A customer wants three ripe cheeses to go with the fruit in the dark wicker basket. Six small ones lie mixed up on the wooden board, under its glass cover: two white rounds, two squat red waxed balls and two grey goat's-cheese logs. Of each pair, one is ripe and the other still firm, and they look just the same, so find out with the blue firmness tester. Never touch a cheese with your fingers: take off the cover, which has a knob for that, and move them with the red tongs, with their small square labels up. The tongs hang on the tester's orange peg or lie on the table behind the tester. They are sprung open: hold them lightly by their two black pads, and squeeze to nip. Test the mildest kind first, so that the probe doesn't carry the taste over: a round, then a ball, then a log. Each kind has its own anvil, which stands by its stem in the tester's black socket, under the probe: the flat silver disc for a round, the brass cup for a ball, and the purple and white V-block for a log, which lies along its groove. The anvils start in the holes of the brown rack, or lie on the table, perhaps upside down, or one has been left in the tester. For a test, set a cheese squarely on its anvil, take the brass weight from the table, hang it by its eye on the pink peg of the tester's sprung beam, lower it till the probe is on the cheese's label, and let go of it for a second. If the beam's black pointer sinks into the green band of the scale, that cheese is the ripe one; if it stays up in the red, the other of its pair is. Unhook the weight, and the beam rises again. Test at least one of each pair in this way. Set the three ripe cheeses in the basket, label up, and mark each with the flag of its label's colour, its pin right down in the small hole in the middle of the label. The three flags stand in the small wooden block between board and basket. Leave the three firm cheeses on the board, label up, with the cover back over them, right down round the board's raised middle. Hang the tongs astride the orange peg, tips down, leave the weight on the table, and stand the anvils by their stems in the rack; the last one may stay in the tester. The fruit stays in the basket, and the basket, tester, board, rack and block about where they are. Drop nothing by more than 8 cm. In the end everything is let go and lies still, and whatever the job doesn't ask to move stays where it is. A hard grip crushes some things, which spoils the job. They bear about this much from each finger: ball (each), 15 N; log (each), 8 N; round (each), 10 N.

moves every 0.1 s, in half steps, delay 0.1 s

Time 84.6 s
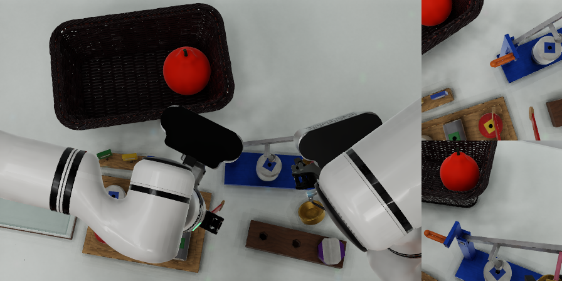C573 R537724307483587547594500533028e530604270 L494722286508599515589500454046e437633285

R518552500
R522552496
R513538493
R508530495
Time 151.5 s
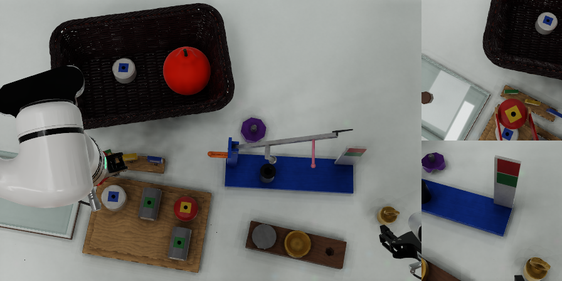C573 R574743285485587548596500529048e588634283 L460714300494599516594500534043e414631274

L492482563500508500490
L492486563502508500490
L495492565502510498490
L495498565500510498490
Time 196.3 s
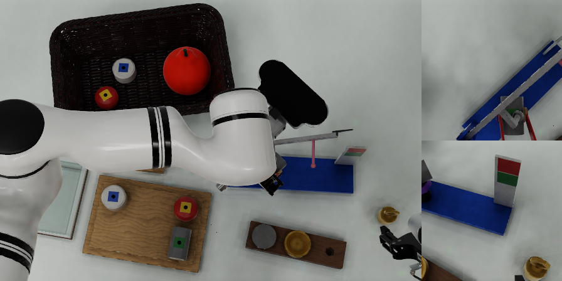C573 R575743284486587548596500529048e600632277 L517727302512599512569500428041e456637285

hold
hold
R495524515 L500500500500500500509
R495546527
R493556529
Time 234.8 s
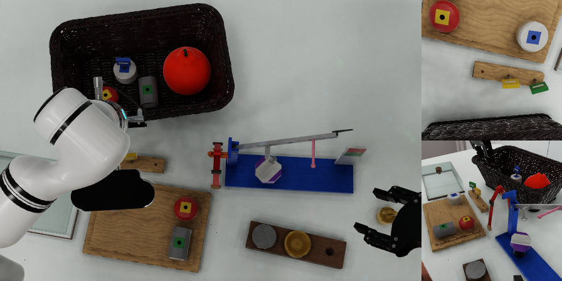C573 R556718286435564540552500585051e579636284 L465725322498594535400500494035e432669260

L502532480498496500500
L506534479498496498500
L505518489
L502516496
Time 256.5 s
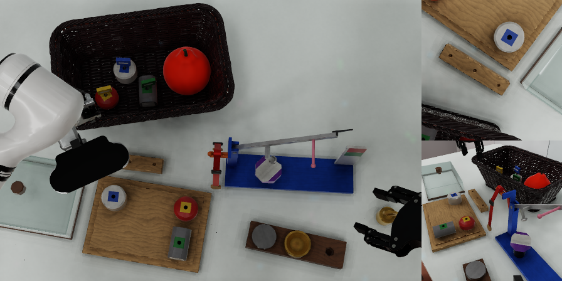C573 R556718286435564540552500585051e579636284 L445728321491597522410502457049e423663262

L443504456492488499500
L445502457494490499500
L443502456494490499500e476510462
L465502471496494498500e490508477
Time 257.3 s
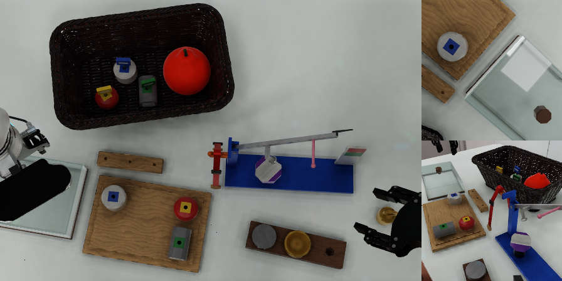C573 R556718286435564540552500585051e579636284 L428728308492599515416501446049e414664251

L482500484498496500500
L482500484
L480500484496496500500
L484502486
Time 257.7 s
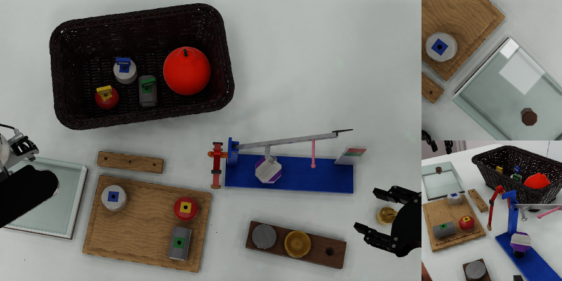C573 R556718286435564540552500585051e579636284 L424728305492599514417501444049e412664249

L487502487
L487500487498498498500
L487500487
L487502487498496500500
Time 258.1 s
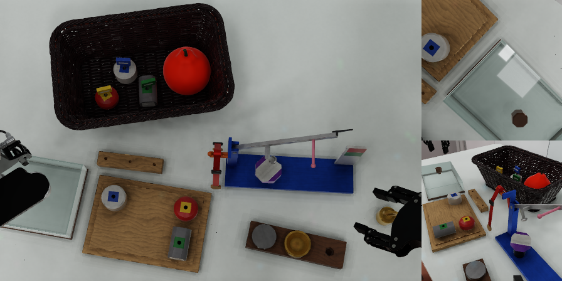C573 R556718286435564540552500585051e579636284 L422728303492599512418500443049e411664247

L491502493
L496500496
L498500496
L498500496
L498500496
L498500496
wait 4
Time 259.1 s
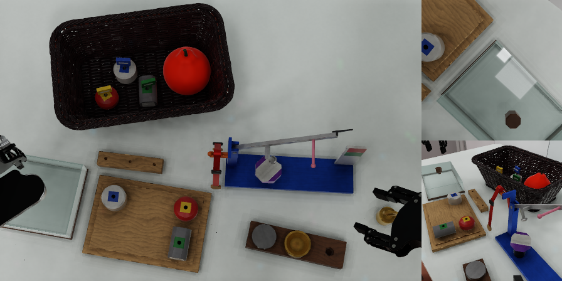C573 R556718286435564540552500585051e579636284 L421729302492599511418500442049e411664246

L502522498
L504544496
L505554493
L506554495
L504552496
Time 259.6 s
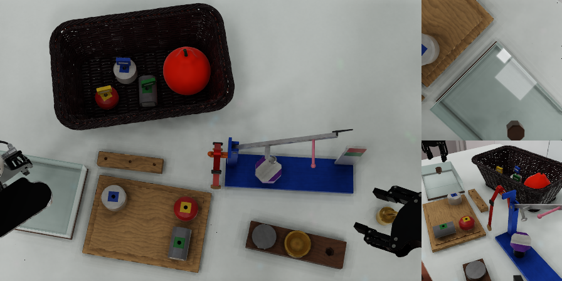C573 R556718286435564540552500585051e579636284 L421737301492599511419500442049e412666244

L506550495
L504538496
L504526498
L502512500500500500460
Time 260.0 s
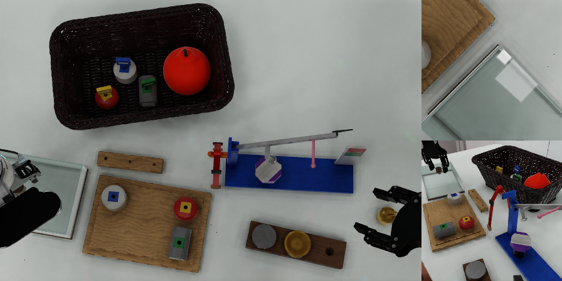C573 R556718286435564540552500585051e579636284 L422745301492599511419500442049e414669241

L502504500500500500460e510508497
L500502500500500500463e508508497
L502502500500500500480
L500502500500500500480
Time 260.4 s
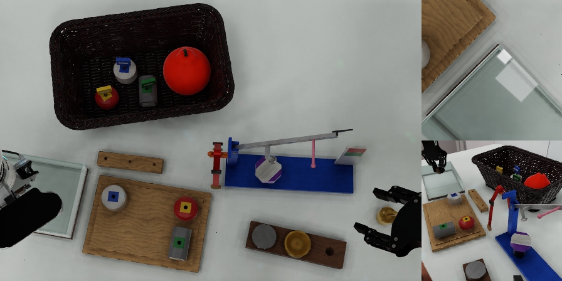C573 R556718286435564540552500585051e579636284 L422746301492599511419500442020e415670241

L500502500500500500480
L500490498
L500480500
L500448502
L501422506
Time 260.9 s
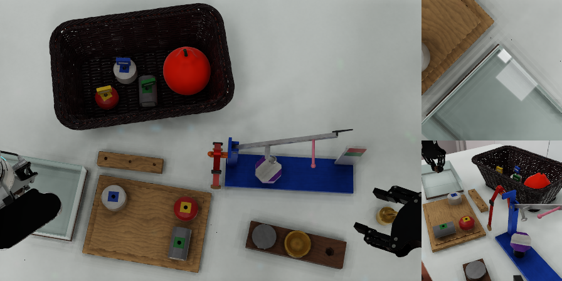C573 R556718286435564540552500585051e579636284 L422743299492599510419500441020e415670241

L499446510
L499482506
L500496502
L500496504
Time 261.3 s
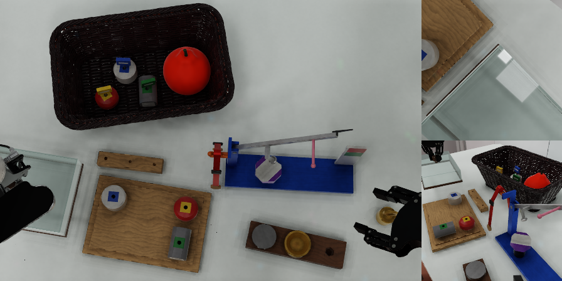C573 R556718286435564540552500585051e579636284 L422735300492599511419500442020e413667243

L500496504
L500496504
L500496504
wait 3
L524494496
L547488489
L563492488
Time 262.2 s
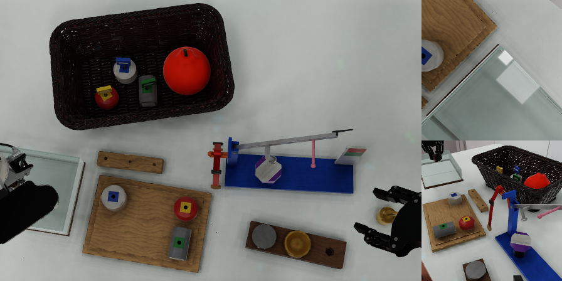C573 R556718286435564540552500585051e579636284 L425734300491599511419500441020e414668244

L561498486
L563502486
L565502485
L565500487
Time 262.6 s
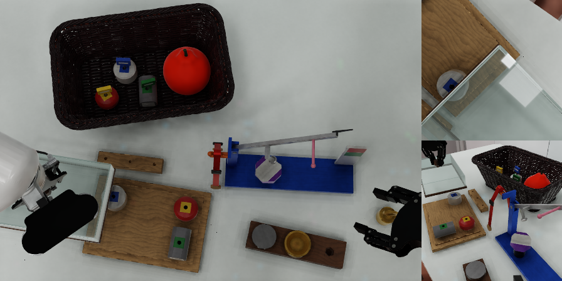C573 R556718286435564540552500585051e579636284 L437733297491599511419500441020e420671246

L565500487
L565500485
L565502485
L565502485
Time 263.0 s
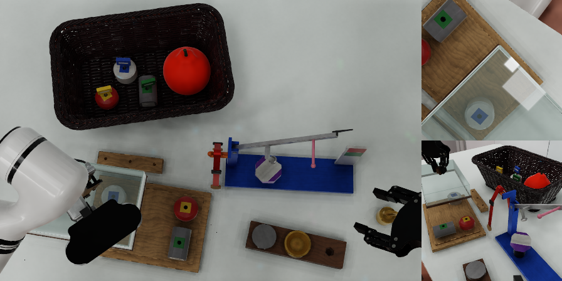C573 R556718286435564540552500585051e579636284 L450733294491599511419500441020e427674249

L565500485e524498522
L565500485e521494526
L563498488
L539500492
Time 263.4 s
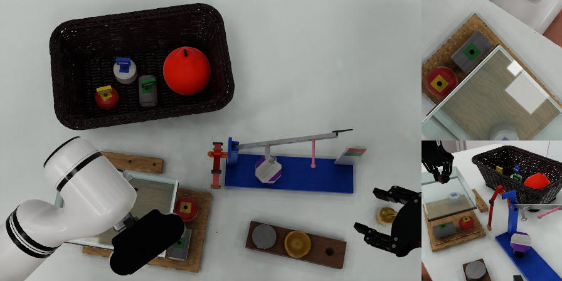C573 R556718286435564540552500585051e579636284 L463733291492599511419500441020e433674253

L533504493
L533506493e508490521
L541506490e505486526
L520504498
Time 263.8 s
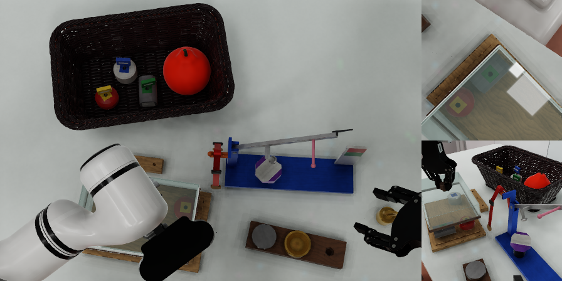C573 R556718286435564540552500585051e579636284 L471734289492599511419500441020e437674255

L506512499
L502520500
L502522498e481488510
L502518498e478484516
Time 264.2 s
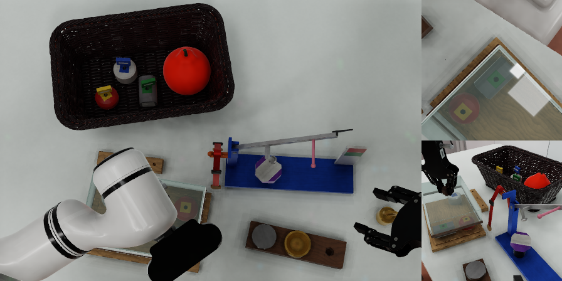C573 R556718286435564540552500585051e579636284 L473737289492599511419500441020e437673257

L498514502
L500514500
L502516498
L500514498e490492505
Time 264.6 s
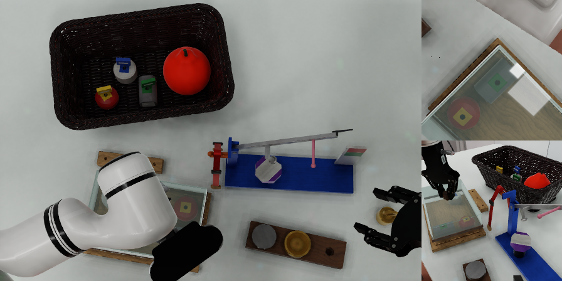C573 R556718286435564540552500585051e579636284 L473739289492599512419500442020e435671258

L502508498e491492507
hold
hold
hold
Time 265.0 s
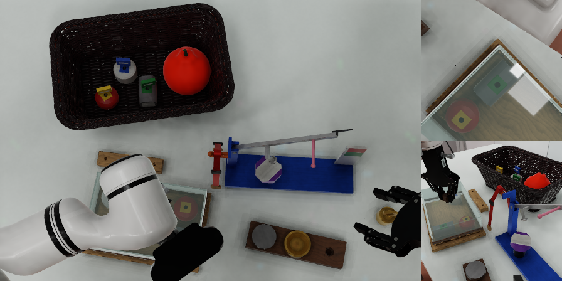C573 R556718286435564540552500585051e579636284 L473741289492599511419500442020e434670259

L500506500
L500510500
L500514500
L498518498
L500512498500500500530
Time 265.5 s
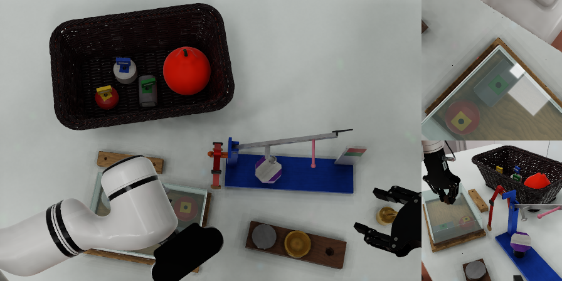C573 R556718286435564540552500585051e579636284 L473743289492599512419500442020e434670259

L500504498500500500530
L502502498500500500524e496496504
L502502498500500500506e494496505
hold
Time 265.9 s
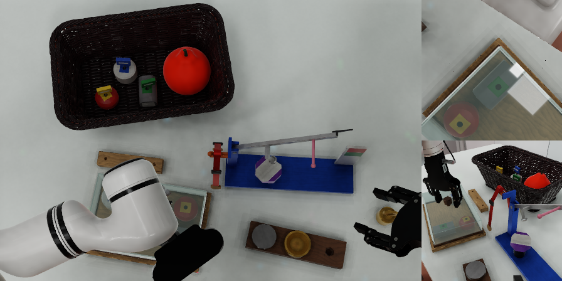C573 R556718286435564540552500585051e579636284 L474744289492599512419500442048e433670259

hold
hold
L494458497
L487416493
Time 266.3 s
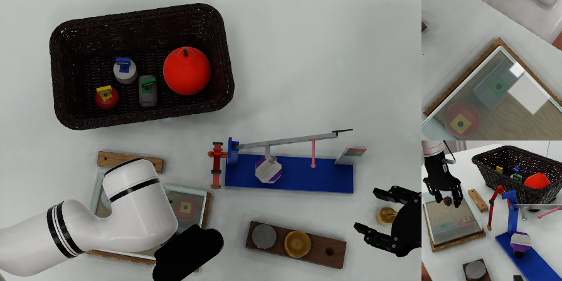C573 R556718286435564540552500585051e579636284 L473742289492599512419500442048e433670259

L466404501
L448410507
L462448506
L488486503e487484509
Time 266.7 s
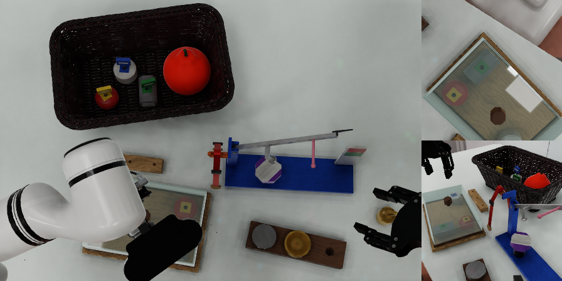C573 R556718286435564540552500585051e579636284 L467725289492599512419500441048e429665263

Le493490507
hold
hold
hold
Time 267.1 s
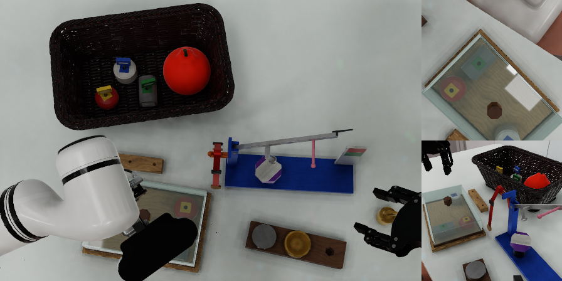C573 R556718286435564540552500585051e579636284 L466724289492599512419500442048e428664264

hold
hold
hold
hold
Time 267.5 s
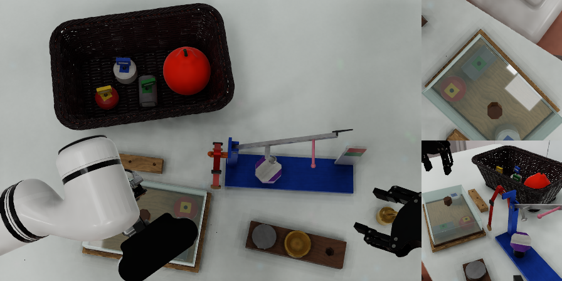C573 R556718286435564540552500585051e579636284 L466724289492599512419500442048e428663264

hold
hold
hold
hold
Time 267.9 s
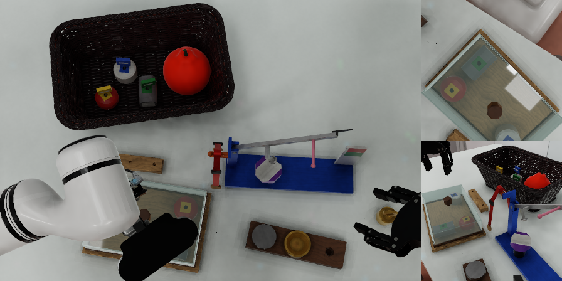C573 R556718286435564540552500585051e579636284 L466724289492599512419500442048e428663264

hold
hold
